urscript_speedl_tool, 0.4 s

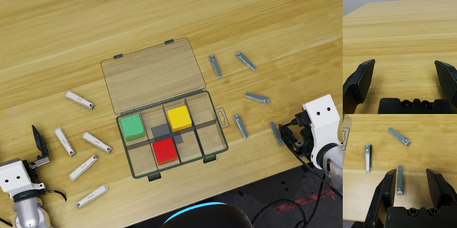R 236 863 233, -31 68 66, 92 4 39, 39. L -316 884 211, -33 6 94, 94 9 32, 82. Camera 918, 0 96 28, 100 0 0

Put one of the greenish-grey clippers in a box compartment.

speedl(in_tool([-0.023, -0.019, -0.020, -0.01, -0.06, -0.05]), a=5) # right
rq_move(137) # right
speedl(in_tool([0.000, 0.000, 0.000, 0.00, 0.00, 0.00]), a=5) # left
rq_move(0) # left
